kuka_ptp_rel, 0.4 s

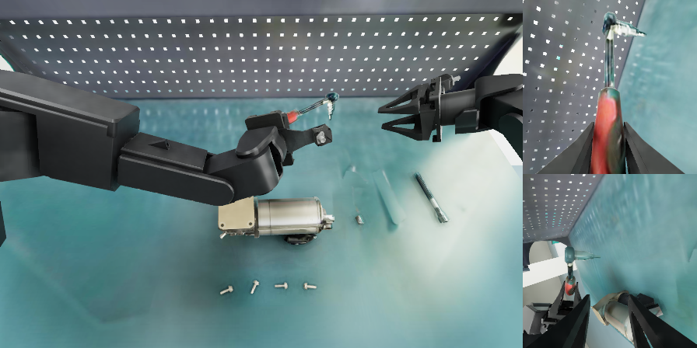R joints -24 46 21 -99 -116 -39 55, 559 -234 221, 34 76 -55, -29 -47 -83, 38. L joints 64 -22 -111 107 -3 36 -68, 550 -16 219, 88 -29 -37, -45 -29 -84, 29. Torso joints 12. Base. Camera 217 26 578, 51 0 -86, -1 -100 0

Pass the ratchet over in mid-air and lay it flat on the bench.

R: PTP_REL {A1 -4.82, A2 9.48, A3 11.55, A4 4.51, A5 13.94, A6 10.67, A7 12.33}
R: GRIP(40.4)
L: PTP_REL {A1 -7.03, A2 -14.93, A3 3.91, A4 12.92, A5 2.34, A6 5.84, A7 1.52}
L: GRIP(0.0)
